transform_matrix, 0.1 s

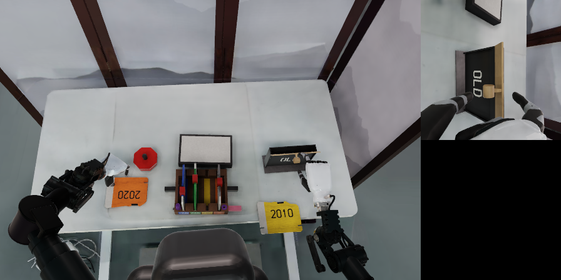R 439 -333 172, 64 39 -66, 70 5 71, 53, tips -33 120 188, -38 187 193, -34 130 137, -57 132 135, -75 133 133. L 436 297 24, -32 -6 -94, 75 -63 -22, 53, tips 51 118 185, 56 184 191, 48 129 136, 70 131 131, 89 132 128. Camera 1 -12 1275, 43 -2 -90, -1 -100 2
right matrix: -0.305 0.703 0.642 0.439 0.921 0.046 0.387 -0.333 0.242 0.709 -0.662 0.172; gripper: 0.053; thumb: -0.033 0.120 0.188; index: -0.038 0.187 0.193; middle: -0.034 0.130 0.137; ring: -0.057 0.132 0.135; little: -0.075 0.133 0.133
left matrix: 0.577 0.750 -0.324 0.436 0.778 -0.625 -0.063 0.297 -0.250 -0.215 -0.944 0.024; gripper: 0.053; thumb: 0.051 0.118 0.185; index: 0.056 0.184 0.191; middle: 0.048 0.129 0.136; ring: 0.070 0.131 0.131; little: 0.089 0.132 0.128

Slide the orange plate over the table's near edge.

right matrix: -0.305 0.704 0.642 0.439 0.921 0.046 0.387 -0.334 0.243 0.709 -0.662 0.172
left matrix: 0.576 0.750 -0.325 0.436 0.777 -0.626 -0.067 0.296 -0.254 -0.214 -0.943 0.018; gripper: 0.052
